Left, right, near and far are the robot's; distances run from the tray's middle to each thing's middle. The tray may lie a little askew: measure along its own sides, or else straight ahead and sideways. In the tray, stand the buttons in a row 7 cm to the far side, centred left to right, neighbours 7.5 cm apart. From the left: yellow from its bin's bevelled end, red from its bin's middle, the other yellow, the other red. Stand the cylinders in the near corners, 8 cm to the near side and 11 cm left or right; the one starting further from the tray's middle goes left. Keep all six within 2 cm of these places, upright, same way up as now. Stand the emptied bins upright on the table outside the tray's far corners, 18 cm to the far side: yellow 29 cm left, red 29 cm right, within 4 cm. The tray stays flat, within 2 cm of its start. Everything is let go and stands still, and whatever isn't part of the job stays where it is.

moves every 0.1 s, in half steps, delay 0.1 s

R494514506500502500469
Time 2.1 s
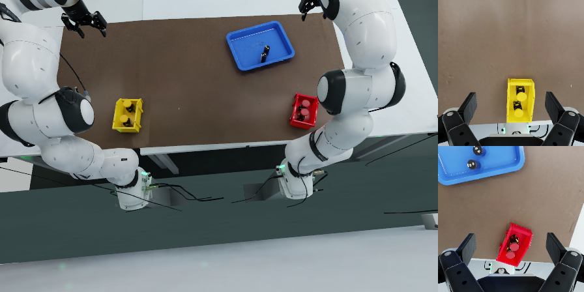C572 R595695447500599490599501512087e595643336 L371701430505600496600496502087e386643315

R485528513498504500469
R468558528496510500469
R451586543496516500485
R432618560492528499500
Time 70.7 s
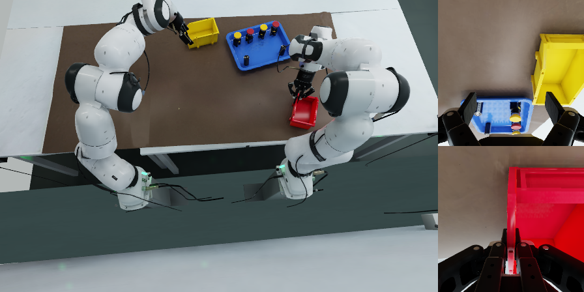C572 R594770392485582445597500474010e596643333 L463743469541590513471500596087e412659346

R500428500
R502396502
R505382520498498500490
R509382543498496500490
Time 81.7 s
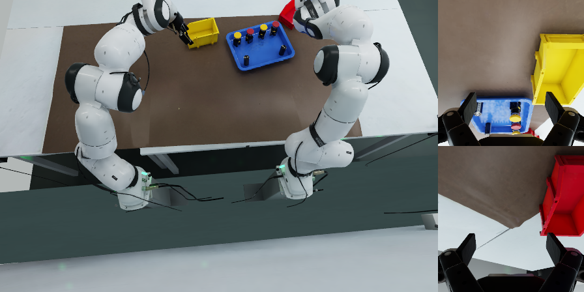C572 R626743508540583539429501571087e602659367 L463743469541590513471500596087e412659346

R502504506
R500504504
hold
hold
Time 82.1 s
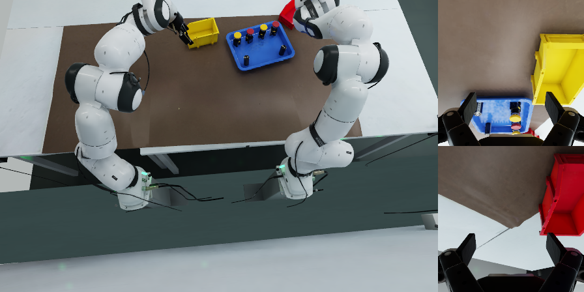C572 R626743509540583540429500571087e602660368 L463743469541590513471500596087e412659346

hold
hold
hold
hold
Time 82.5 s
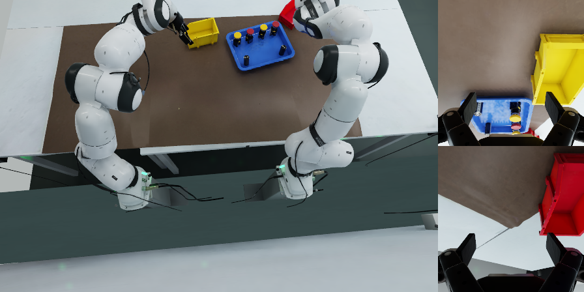C572 R626743509540583540429500571087e602660368 L463743469541590513471500596087e412659346

hold
hold
hold
hold
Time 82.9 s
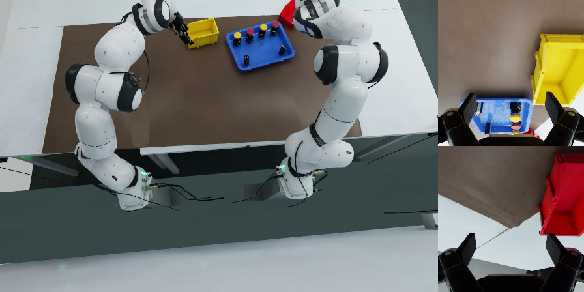C572 R626743510540583540429500571087e602660368 L463743469541590513471500596087e412659346

hold
hold
hold
hold
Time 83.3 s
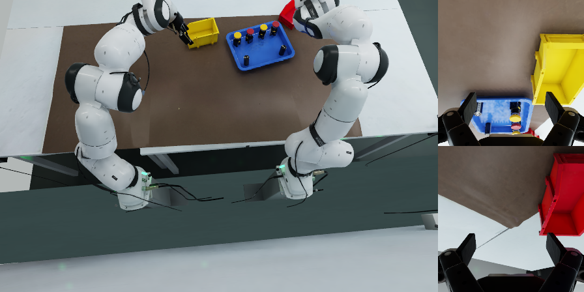C572 R626743510540583540429500571087e602660368 L463743469541590513471500596087e412659346

done
